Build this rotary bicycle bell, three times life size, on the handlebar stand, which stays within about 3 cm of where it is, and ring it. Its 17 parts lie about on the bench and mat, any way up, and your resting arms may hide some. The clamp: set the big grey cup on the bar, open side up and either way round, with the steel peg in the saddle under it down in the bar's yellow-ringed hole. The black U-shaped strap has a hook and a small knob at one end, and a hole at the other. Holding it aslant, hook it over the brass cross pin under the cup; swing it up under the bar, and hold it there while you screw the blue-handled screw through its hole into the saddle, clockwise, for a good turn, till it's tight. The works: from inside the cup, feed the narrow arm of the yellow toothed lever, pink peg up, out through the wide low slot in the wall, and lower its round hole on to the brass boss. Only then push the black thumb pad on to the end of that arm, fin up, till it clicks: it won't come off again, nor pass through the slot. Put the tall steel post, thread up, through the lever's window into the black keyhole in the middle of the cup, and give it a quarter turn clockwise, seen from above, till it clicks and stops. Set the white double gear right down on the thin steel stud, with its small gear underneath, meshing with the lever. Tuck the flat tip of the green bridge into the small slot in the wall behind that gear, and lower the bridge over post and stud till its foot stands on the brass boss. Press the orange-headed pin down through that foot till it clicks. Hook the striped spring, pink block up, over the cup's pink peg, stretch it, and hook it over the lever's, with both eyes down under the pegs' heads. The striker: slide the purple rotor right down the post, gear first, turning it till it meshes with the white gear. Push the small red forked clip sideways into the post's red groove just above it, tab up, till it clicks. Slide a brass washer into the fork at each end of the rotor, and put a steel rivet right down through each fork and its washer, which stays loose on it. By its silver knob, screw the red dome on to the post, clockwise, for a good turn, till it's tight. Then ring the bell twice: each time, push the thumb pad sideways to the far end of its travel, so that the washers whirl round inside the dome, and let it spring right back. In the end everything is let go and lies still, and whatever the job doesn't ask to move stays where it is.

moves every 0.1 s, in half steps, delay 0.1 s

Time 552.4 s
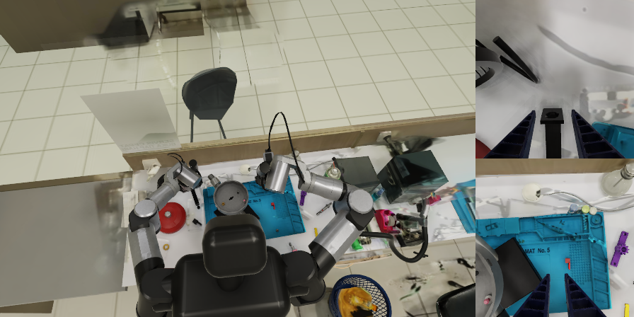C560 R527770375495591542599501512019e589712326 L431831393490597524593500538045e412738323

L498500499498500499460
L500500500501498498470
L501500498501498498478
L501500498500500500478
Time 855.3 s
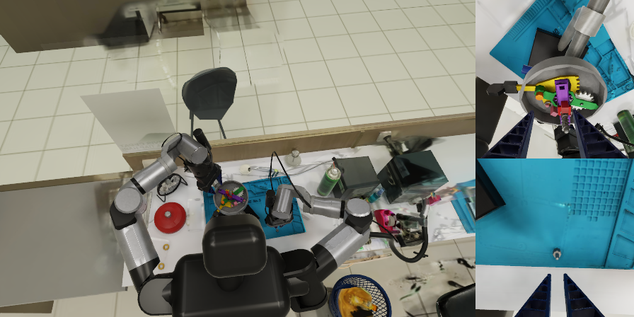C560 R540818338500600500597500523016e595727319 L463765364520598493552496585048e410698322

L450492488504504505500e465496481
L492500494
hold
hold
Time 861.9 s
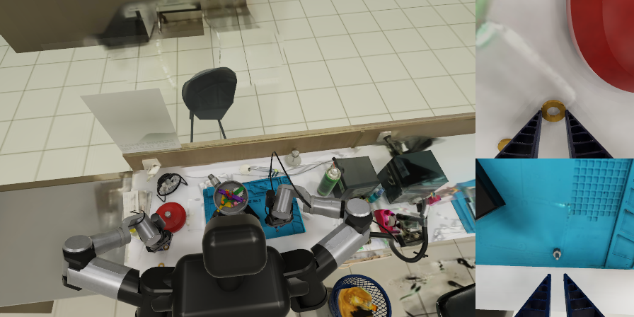C560 R540818338500600500597500523016e595727319 L405828317500600499577501564029e370716285

L533416537503496499490
L556424553504490498490
L571430566504488498490
L572432569503488499490
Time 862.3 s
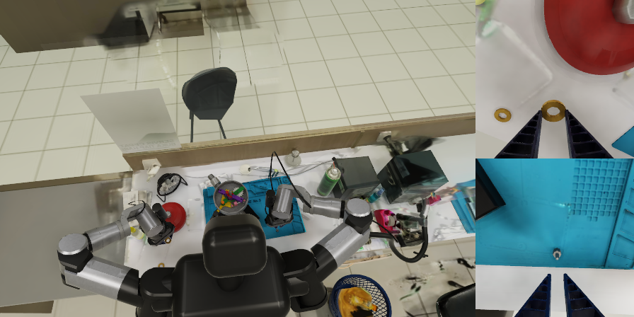C560 R540818338500600500597500523016e595727319 L416813327500600500571500570029e373712290

L573434574504488498490
L570434572504486498490
L571434570503486499490
L571434570503486499490
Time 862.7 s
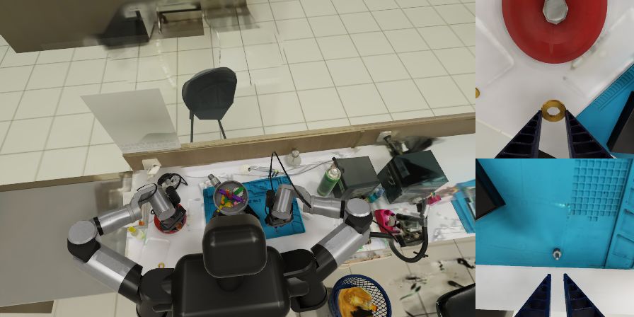C560 R540818338500600500597500523016e595727319 L429802338501600500565499576029e379712300

L571432570504486498490
L571432570504486498490
L571434570501486498490
L571434570501484498490
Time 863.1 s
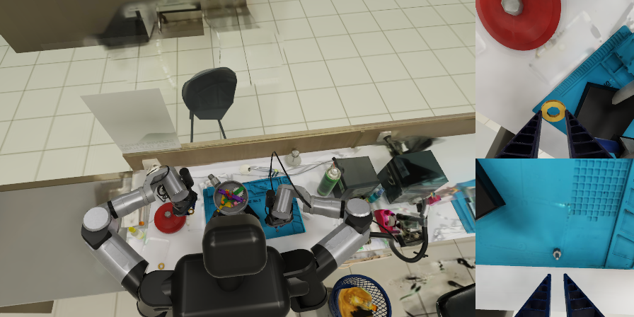C560 R540818338500600500597500523016e595727319 L443789351502600500557499582029e390709312

L571432570504484498490
L570432567504486498490
L572434569501484498490
L572436569501484498490
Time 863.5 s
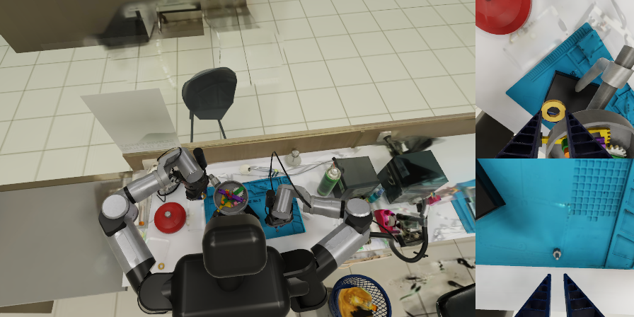C560 R540818338500600500597500523016e595727319 L458776365502600501548498588029e404706321

L548472543501490498490
L523504516
L509520504
L508518503
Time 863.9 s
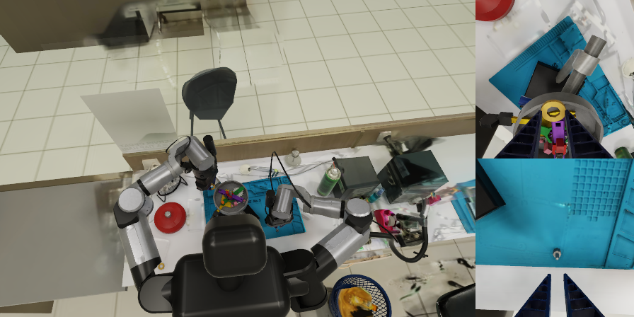C560 R540818338500600500597500523016e595727319 L465774370503600502544497590029e414705325

L506516502
L506514502500498500490
L506514502e503496499
L506514502e503496499
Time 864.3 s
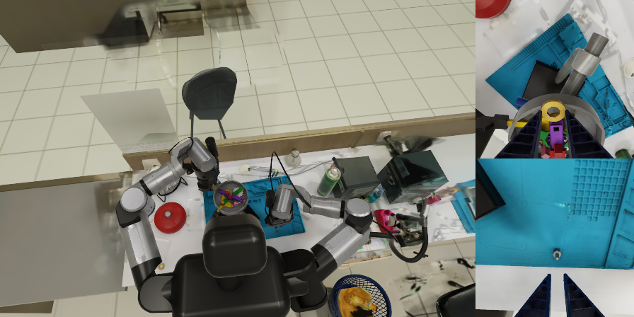C560 R540818338500600500597500523016e595727319 L466777370503600501543497590029e414706326

L503508502
L503504502
hold
hold
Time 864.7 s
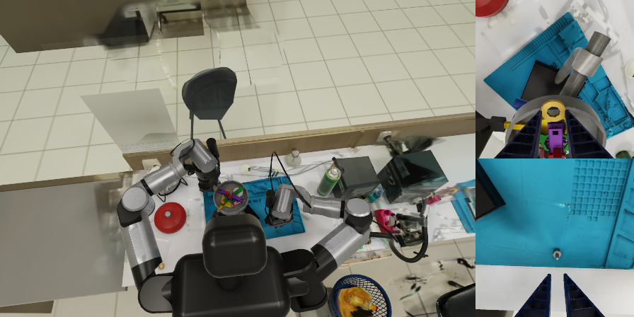C560 R540818338500600500597500523016e595727319 L466778370503600501543497590029e415706326

hold
L506500499
L509500497
L511500495500498500490
L507498497
L503498499
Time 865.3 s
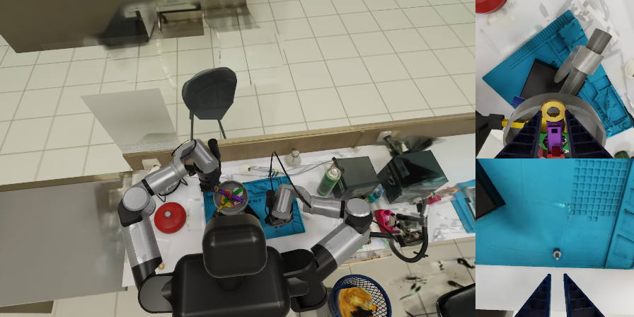C560 R540818338500600500597500523016e595727319 L468778370503600501542497591029e416706326

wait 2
L503498499
L506498499
L506498499
L506498499
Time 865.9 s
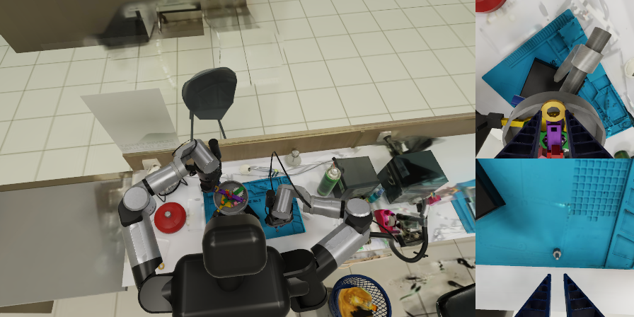C560 R540818338500600500597500523016e595727319 L468778370503600502542497591029e416706326

L505498496
L507500497
L507500497
L507502497
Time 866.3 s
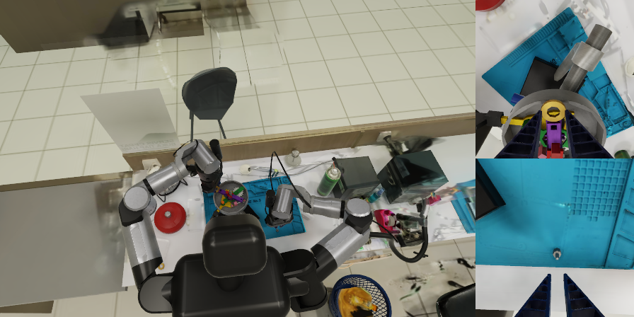C560 R540818338500600500597500523016e595727319 L469778369503600501542497591029e417706326

L507500497
L508498496
L504498498
hold
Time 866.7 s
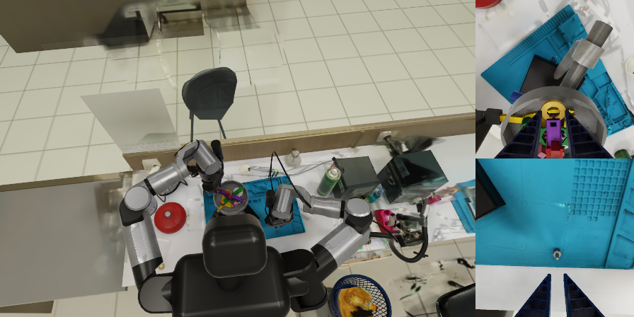C560 R540818338500600500597500523016e595727319 L470778369503600502542497591029e417706327

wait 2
L508500496
L512500493
L513498495
L512498496
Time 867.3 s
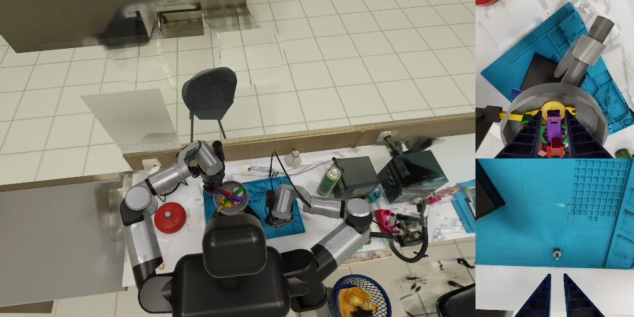C560 R540818338500600500597500523016e595727319 L472778368503600502542497591029e418706327

L512498496
L513498495
L508500496
L504500498
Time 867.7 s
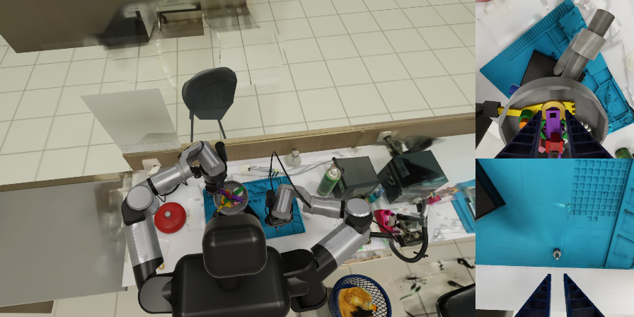C560 R540818338500600500597500523016e595727319 L474778367503600502542497591029e419706327

hold
hold
L500498500499500497514
L500498500499500497509
L500500500500500500507
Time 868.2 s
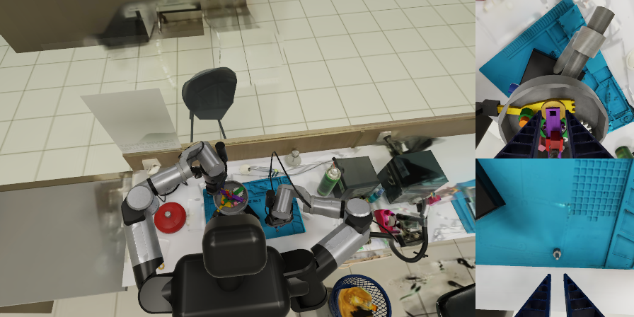C560 R540818338500600500597500523016e595727319 L474778367504600502542497591038e419706327

hold
hold
hold
L498464511500500493500
